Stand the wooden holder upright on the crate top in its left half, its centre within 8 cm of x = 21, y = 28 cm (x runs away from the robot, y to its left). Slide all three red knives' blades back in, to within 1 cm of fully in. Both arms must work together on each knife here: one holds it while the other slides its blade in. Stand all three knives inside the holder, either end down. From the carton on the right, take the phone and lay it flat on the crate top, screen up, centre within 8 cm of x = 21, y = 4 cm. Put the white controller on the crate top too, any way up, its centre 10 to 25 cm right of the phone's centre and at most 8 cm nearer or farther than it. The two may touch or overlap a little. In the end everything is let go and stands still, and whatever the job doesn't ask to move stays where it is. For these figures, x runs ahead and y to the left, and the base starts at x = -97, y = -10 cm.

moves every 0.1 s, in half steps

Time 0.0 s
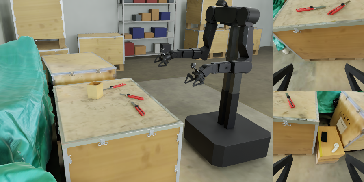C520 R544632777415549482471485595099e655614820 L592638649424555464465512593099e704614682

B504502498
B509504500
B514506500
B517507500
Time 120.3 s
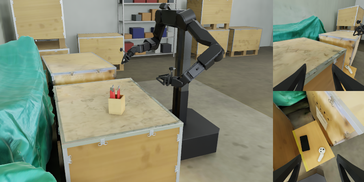C520 R465642821434575503506501600066e540597876 L539633677410491542542500591049e634578655

R513590511502522494500
R509586510501522496500
R510586512501522496500
R512588513502522494500
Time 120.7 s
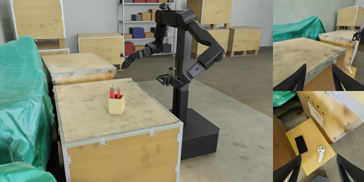C520 R466656822435575512520501598066e545606867 L539633677410491542542500591049e634578655

R514588516502524494500
R512586515502524494500
R510586512502524494500
R509584512501522496500
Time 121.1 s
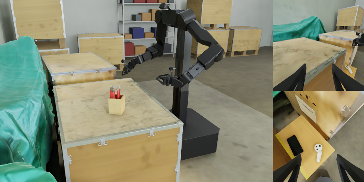C520 R468671824439576522534500594066e550612857 L539633677410491542542500591049e634578655

R504580508499522497500
R502578507499522497500
R503578510501524496500
R504578508501520496500
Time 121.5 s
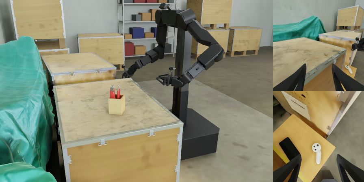C520 R468685826442576531547500588066e551617846 L539633677410491542542500591049e634578655

R503580503499518496500
R504580506501514496500
R505582504501510496500
R508582503499506496500
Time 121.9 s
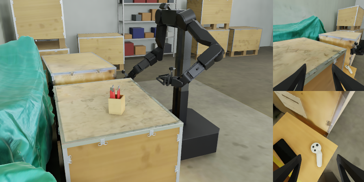C520 R468698826443575534553501585066e548619837 L539633677410491542542500591049e634578655

R509582503500504494500
R509582505502502494500
R506582502502502494500
R510582502501504492500
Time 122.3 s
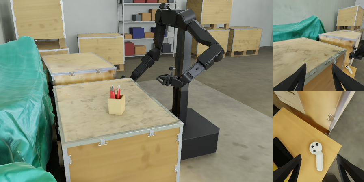C520 R467712826443575534553502585066e539618831 L539633677410491542542500591049e634578654

R514584503501504492500
R519562505503502492500 L502480501
R523546506503502491500 L500486500
R521540501502502494500e474510482 L505498504
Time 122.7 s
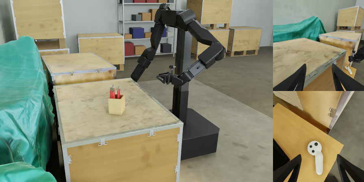C520 R467720827444575535553500585066e527616825 L539630676409492542542499591049e635576653

R514538497e476514483 L501522503
R511532493500502494500 L501526504
R498522489 L501496504
R504520495 L501496503
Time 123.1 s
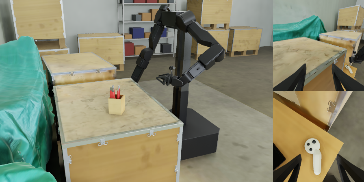C520 R468724827445576535553499585066e521616822 L539632676409492541541499591049e636578653

R506522496 L503500503
R508526495 L502516501
R506524494 L501518503
R504524495 L501492503
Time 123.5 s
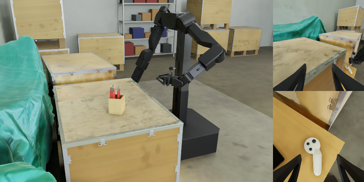C520 R468727827446576535554499584066e521619822 L539633677409492541541499591049e636580653

R503522497 L501492503
R502522501 L503498503
R500526500 L501520503
R500522500 L501496503
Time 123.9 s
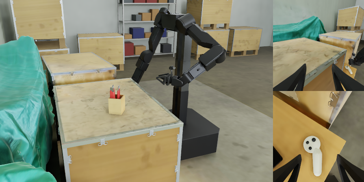C520 R469730827446576535554499584066e521622821 L539632677409492541541499591049e637580652

R500524500 L503498503
R500524500 L503504503
R500524500 L501520503
R498522499 L504518501
